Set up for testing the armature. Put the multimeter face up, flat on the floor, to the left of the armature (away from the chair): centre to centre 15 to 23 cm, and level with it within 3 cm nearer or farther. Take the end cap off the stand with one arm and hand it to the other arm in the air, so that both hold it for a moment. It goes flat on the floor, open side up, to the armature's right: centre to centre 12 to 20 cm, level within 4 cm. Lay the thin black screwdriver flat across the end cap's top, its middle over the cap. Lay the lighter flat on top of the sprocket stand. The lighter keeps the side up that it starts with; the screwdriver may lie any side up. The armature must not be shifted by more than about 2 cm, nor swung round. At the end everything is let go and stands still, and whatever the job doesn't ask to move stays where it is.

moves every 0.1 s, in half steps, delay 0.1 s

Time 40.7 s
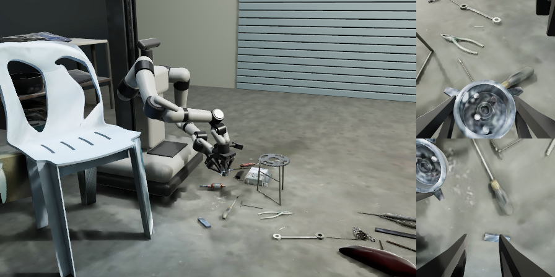C520 R521690640502600501563499422032e447607622 L516701657555547431421501438057e458659766

R509530558 L471516485
R499532541 L496500495
R496516523 L513488499e482506492
R496506506 L513488499e482506492
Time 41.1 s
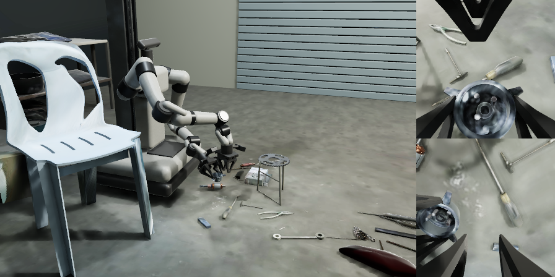C520 R522694648500600501563500422032e452612627 L513704656554548431421501438057e451662763

R498500494 L509490501
R498500494 L509490501
R499500496 L509490501
R499500496 L507492502
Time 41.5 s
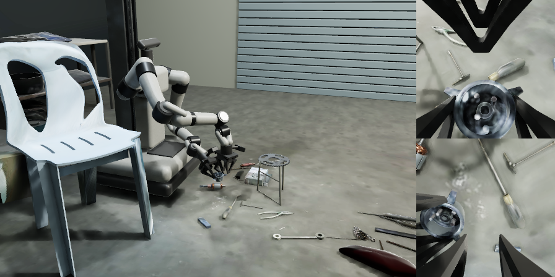C520 R522694647500600500563500422032e452612627 L514703656555547431422500437057e450662763

L504496500
hold
hold
hold
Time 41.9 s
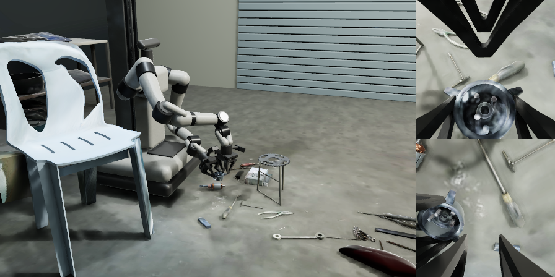C520 R521694647500600499563500422032e452613627 L514703656555547431422500437057e450662762

hold
R494506507
R487512511
R476522522
R469526525
R474530521
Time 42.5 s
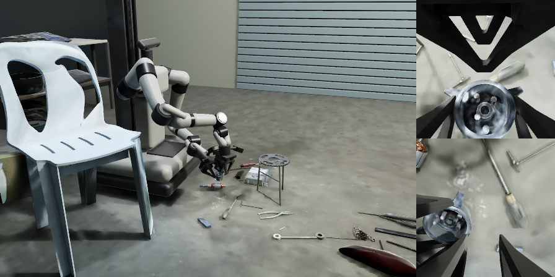C520 R518698651501600498564498423032e451616628 L514703656556547431422500437057e450662762

R485528512
R494522502e500500500
R499520498e503494501
R501510497502500499467
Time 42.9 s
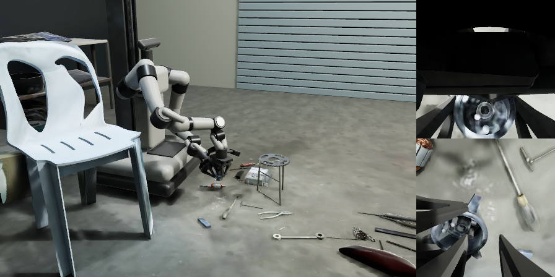C520 R516703651499600498563499422025e450618628 L514703656556547431422500437057e450662762

R503502503504500499467
R503498501502500499481
R504498500502500499488
R504498499502500499488
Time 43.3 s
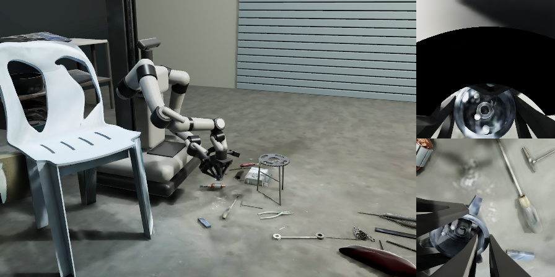C520 R516703652500600499563500422012e450618628 L514702656556547431422500437057e450662762

R503498497502500499488
R504498499
R504498500
hold
hold
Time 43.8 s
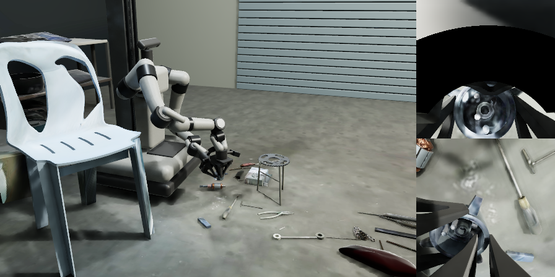C520 R516703652500600500563500422012e450618628 L515702656556546432423501437057e450663762

hold
hold
L499500498500500500527
L499500498500500500527
R497500497498500501493 L501502502500500500520
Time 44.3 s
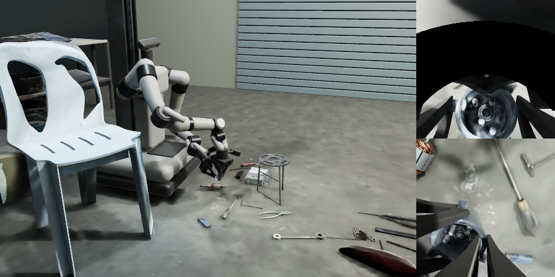C520 R517702653501600500564500423007e450618628 L514702656556546431422500437080e450663762

R496502500498500501493
R496502500500500500493
R496502500
hold
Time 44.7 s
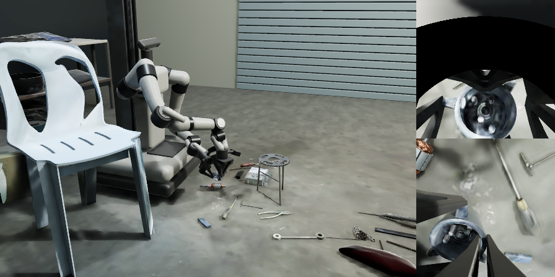C520 R517702652501600500563499423007e450618628 L514702656556546431422500437082e449662763

L486498520
R500500504 L474496540
L468502563508510499500e463492559
L473508576514518497500e467486572
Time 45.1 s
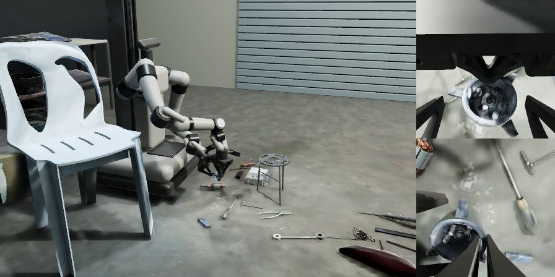C520 R517703652501600500563500423007e449617628 L511701662554546430421501439082e449661770

R487516488500490500493 L500514584527534492491
R476532477500478500493 L514522582537548490491
R456552457499466503493e481464477 L541512585541552484487
R455558444498460501493e476464477 L546506581539554485493
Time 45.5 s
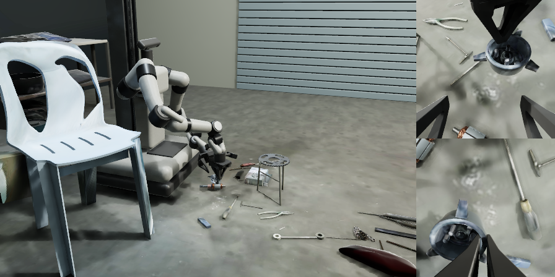C520 R511711649501600501577500436007e446615625 L513704679533561428406517471067e457650786

R454560447496466501493 L539510581540554487489
R456562463496476501493 L540512583542554486494
R457566499500486500493 L542510582541554484490
R455572521 L541514585540554487494
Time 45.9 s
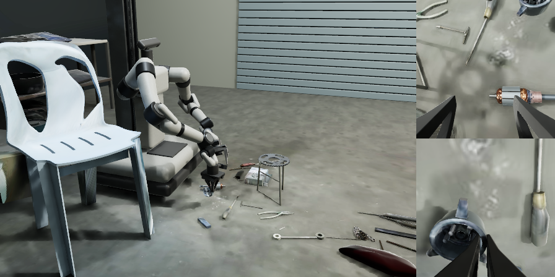C520 R503721642500600499585499448007e443614623 L520705693516575436404528509056e471637795

R470560522 L541514585540554487489
R488544513 L543512586542554486493
R504524505 L540512583540552487489
R508518503 L540512583540552487494
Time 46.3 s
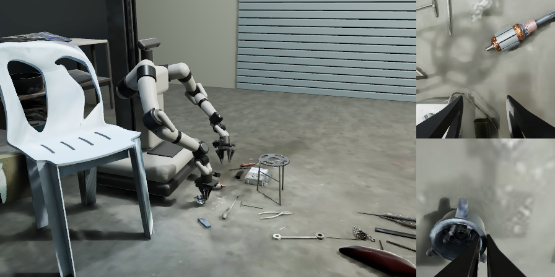C520 R498731645499600499586501449007e442620625 L527708708501589455419527552041e480624797

R509508501 L541516585538552488491
R510502503 L542516587536550488495
R510500503499500498517 L546526594534544489494
R510500503499500498517 L547532596531540491500
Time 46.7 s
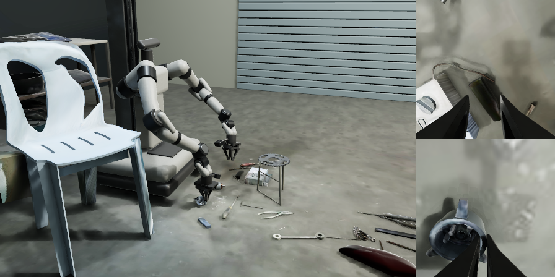C520 R498732645499600499586501449008e442621626 L535712726497598480445515582031e484619796

R510500503499500498515 L548542599527534492500
R506498500 L551546600523530493500
R503500497 L547540585519524493500
L539532564513520495500
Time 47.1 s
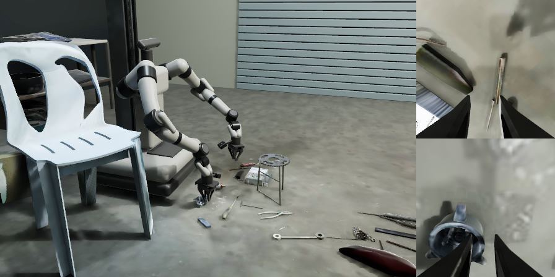C520 R499732646500600499586500449023e443621626 L543721748499600499465500594029e487620793

L518516525506510498500e513502482
L508504505
L506496493
L505498496
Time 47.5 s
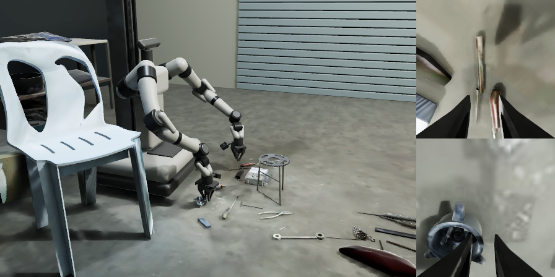C520 R499732645500600499586500449023e443621626 L546723751500600502470498595029e488620791

L502498495
hold
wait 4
Re522478507
Re542458514
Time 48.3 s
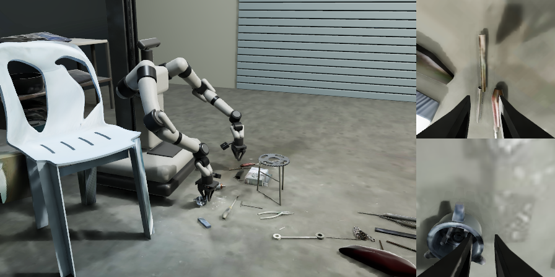C520 R498733645499600499586500448023e445619627 L546723751500600501469499595029e489620791

R504494500e553448523
R516490498e545456523
R515492494
R508496486
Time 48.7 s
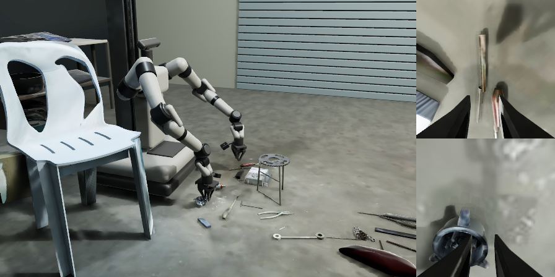C520 R500732647500600500586500449023e450614629 L546723751500600501469499595029e489620791

R498500484
R498500488
R502498495
hold
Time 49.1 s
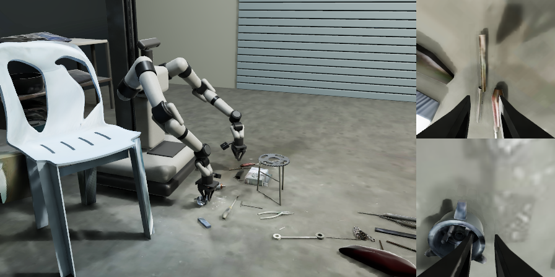C520 R499732645500600499586499449023e451613630 L546723751500600501469499595029e489620791

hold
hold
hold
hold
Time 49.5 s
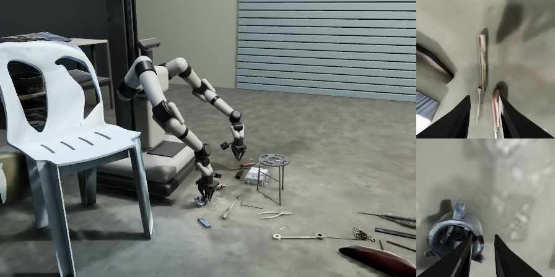C520 R499732645500600499586499449023e452612630 L546723751500600501469499595029e489621790

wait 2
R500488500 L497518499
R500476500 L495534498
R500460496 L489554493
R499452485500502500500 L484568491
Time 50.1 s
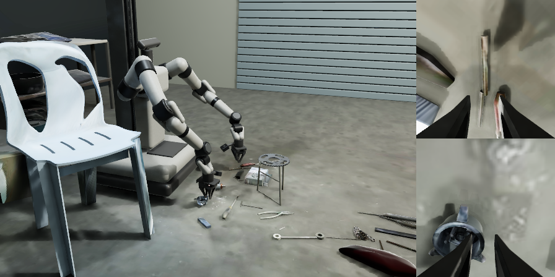C520 R501727648501600501586500450023e450609628 L546729750501600501469499595029e489624787

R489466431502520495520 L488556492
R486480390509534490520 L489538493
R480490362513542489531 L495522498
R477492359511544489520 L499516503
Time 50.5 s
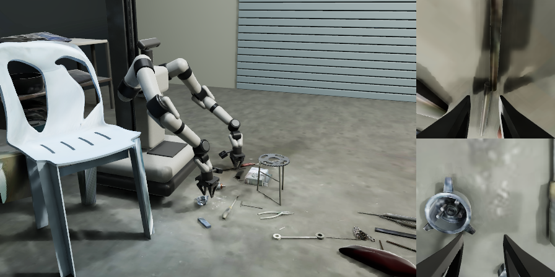C520 R500722629510599506574497433055e443604622 L544736749500600501469499595029e488629784

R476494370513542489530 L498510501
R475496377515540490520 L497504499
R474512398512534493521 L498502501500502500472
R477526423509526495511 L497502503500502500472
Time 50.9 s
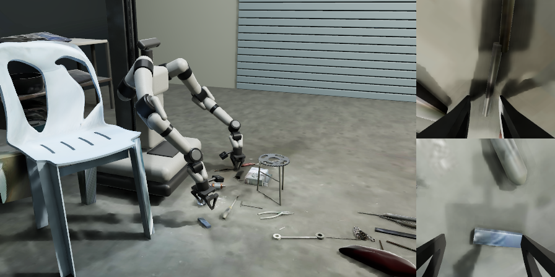C520 R497721604520597509554497416085e436605618 L545737749501600501469500595011e488630783

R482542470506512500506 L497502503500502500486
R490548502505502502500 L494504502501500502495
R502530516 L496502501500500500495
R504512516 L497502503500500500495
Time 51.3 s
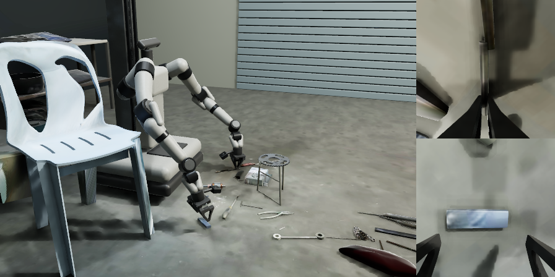C520 R495728603520597511551499414088e436609618 L545737749501600501469500595006e488630783

L496504501
L496504501
L496502500
hold
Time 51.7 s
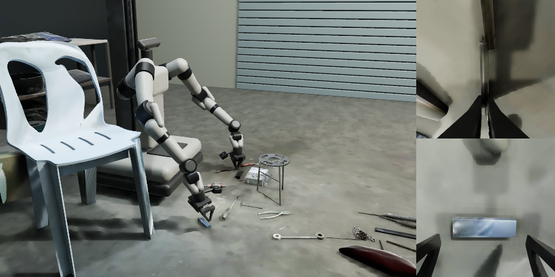C520 R495728603521597511551499414088e436610618 L545737749501600500469500595006e488630783

hold
hold
hold
L501502502500500500523
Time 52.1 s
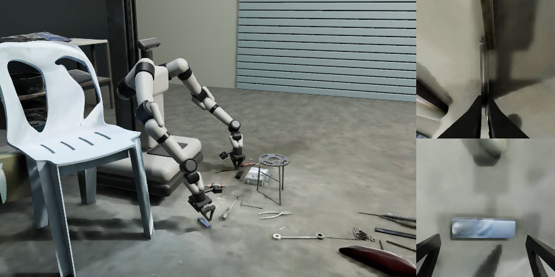C520 R495728604520597512552499414088e436610618 L545737749501600500469500595006e488630783

L501500502500500500523
L501498497500500500519
L506494498
L506496500
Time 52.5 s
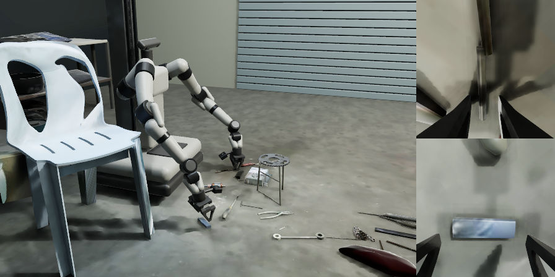C520 R495728604520597512552500414088e436610618 L544738749500600500469500595028e488630783

L504498500
L504498499
R503508501 L504482499
R505518502502502499500 L504468499
R501526504 L499452498
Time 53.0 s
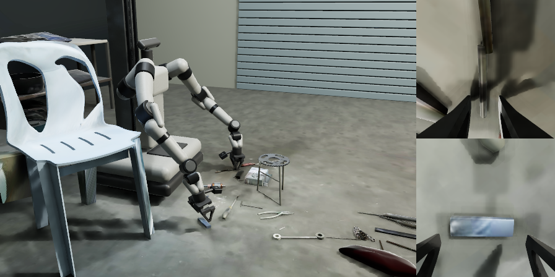C520 R495730601521597511550499414088e437612619 L544734748500600500469500595028e488627786

R505530513 L492444497
R504528511 L451454489502494499500
R503524507 L418464486503488501500
R501520508 L409478485501488504500
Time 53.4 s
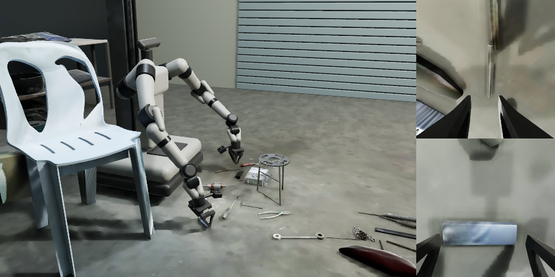C520 R495734602521597511550500414088e438615621 L537724744502600499465502594028e486621793

R503518507 L422488497503490503500
R502510506 L462492502503494501500
R502502506 L485496501
R504500505500500500479
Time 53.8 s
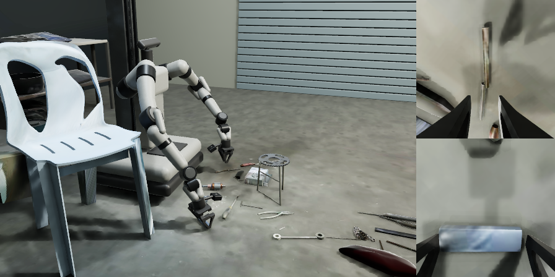C520 R495737603520597512550500414084e439617622 L526723743500600500462500593028e483617798

R501500504500500500479
R503500503500500500488
R503500503500500500491
R503500503500500500491
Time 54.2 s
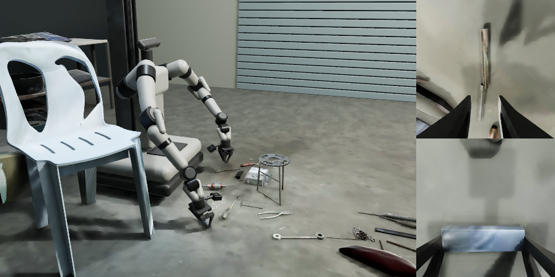C520 R495737603520597512551500414077e439617622 L526723743500600500462499593028e483617798

R501500502500500500491
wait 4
R503476501 L501518502
R504452500 L501534502
R515420501 L499556503
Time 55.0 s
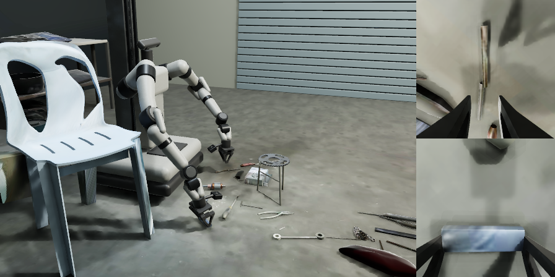C520 R497732608520597515552502415077e438612620 L528727745500600502461498592028e483620797

R518404485495506498490 L493566494498500501500
R543404505498508494490 L493554494
R566410533499510492490 L493536492
R576416548501510491490 L498520494
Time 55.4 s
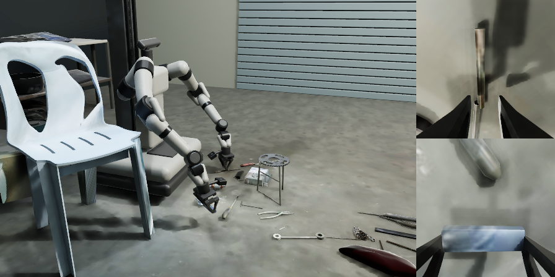C520 R506714610524596513547500412077e437602617 L527736744500600502460498592028e482626794

R582418559503508490490 L501516497
R583420556501508491490 L499510498
R588414557502510489490 L497506497
R590412562502508489490 L497502497498502501473
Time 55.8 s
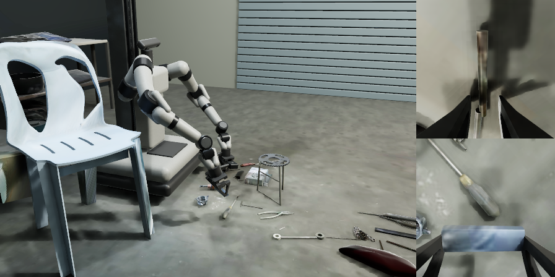C520 R520701621530595513542499409077e441598618 L527737744500600502460499592028e482627793

R587416559503508490490 L499502498498502501473
R587418559503508490490 L499502498498500501486
R586418564503510490490 L500502500499500498494
R586428568503510490490 L500502500499500498494
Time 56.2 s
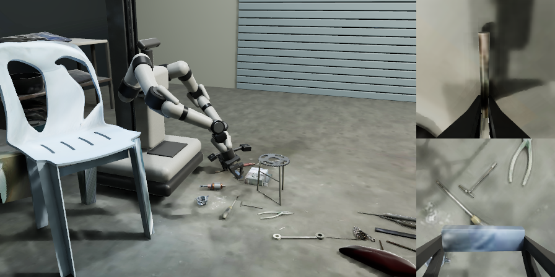C520 R539683635537592513535499406077e450595623 L527737744500600501460499592007e482627793

R587438572503508490490 L497502499500500500494
R586458574503508492490
R588472580503510492490
R590488592503510492490
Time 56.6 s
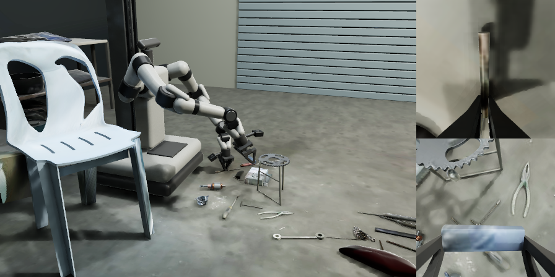C520 R554675647543589512530498405077e459597631 L527737744500600501460499592007e482627793

R587502600505508492490
R571508586504506494490
R559506570502504495490
R535500536
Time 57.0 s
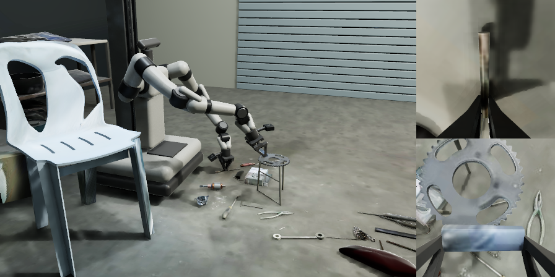C520 R570675664548587512525499403077e470600645 L527737744500600501460499592007e482627793

R512500515
hold
R500502489
R500502489
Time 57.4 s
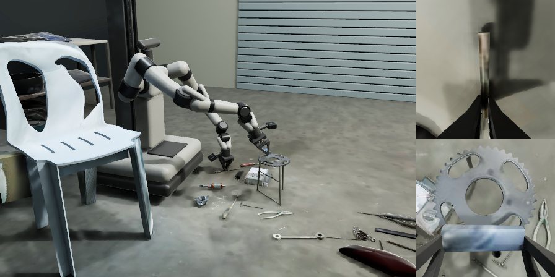C520 R571675667548587512526500403077e472600649 L527737744500600501460499592007e482627793

R501502491
R500500494
R500500496
R500500494
hold
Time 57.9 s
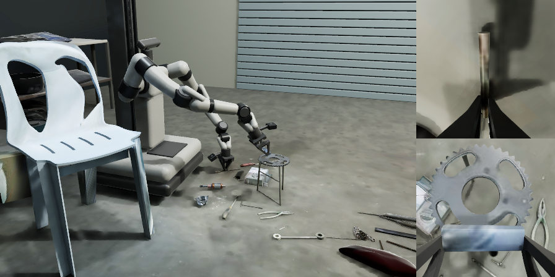C520 R571675666548587512525499403077e473601649 L527737744500600501460499592007e482627793

hold
R505518507 L499478498
R508536514 L498456494
R504550516 L497426493500498500494
R504544533 L503408497
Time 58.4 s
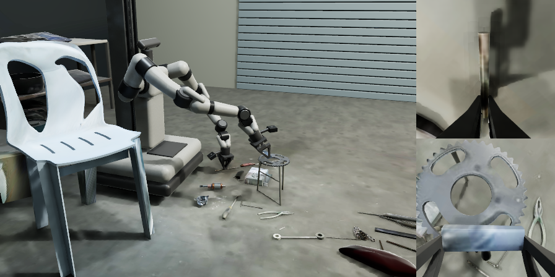C520 R572681664548587510524498403077e473602651 L526731742500600500459500591007e482623795

R504528522 L501414480502494499494
R503520514 L495428465502490499494
R501510508 L479458427501484502494
R499504509 L471478400499480503494
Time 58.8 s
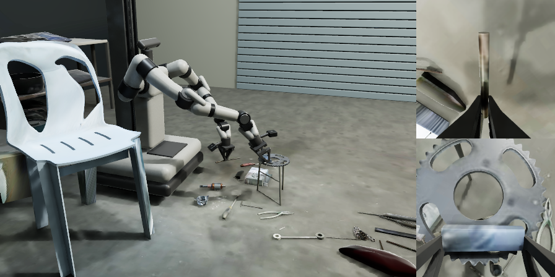C520 R572686666548587511524499403077e475604655 L526717736502600502452499588007e483618797

R500498511501500502514 L465492379497478503494
R500500506501500502513 L461496369496480501494
R501498508500500500510 L463496369498478501494
R500500504 L463494369497478503494e511560417
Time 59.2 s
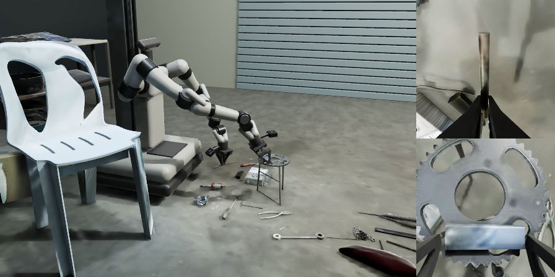C520 R572686667549587511524499403088e475604656 L520717713502600502437500578007e484629787

L466494370497478503494e514554407
L473496378500478500494
L471494374498480501494
L465494374498482501494
